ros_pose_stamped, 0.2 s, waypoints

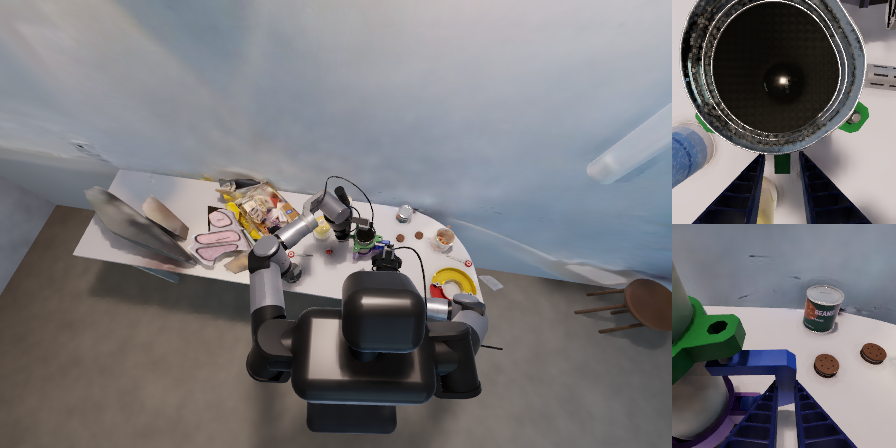R 415 -150 87, 92 -12 -38, -11 -99 4, 16. L 447 22 129, -2 -29 -96, -99 11 -1, 33. Camera -1 53 1270, 40 2 -92, 2 -100 -1
right_pose: {position: {x: 0.4154, y: -0.1505, z: 0.0868}, orientation: {x: 0.829, y: -0.034, z: 0.555, w: 0.049}}
right_gripper: {position: 0.0159}
left_pose: {position: {x: 0.4467, y: 0.0215, z: 0.1285}, orientation: {x: 0.659, y: -0.738, z: 0.101, w: 0.106}}
left_gripper: {position: 0.0332}

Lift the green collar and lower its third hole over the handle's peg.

right_pose: {position: {x: 0.4132, y: -0.1516, z: 0.0845}, orientation: {x: 0.825, y: -0.039, z: 0.562, w: 0.041}}
right_gripper: {position: 0.0000}
left_pose: {position: {x: 0.4467, y: 0.0215, z: 0.1285}, orientation: {x: 0.659, y: -0.738, z: 0.101, w: 0.107}}
left_gripper: {position: 0.0343}
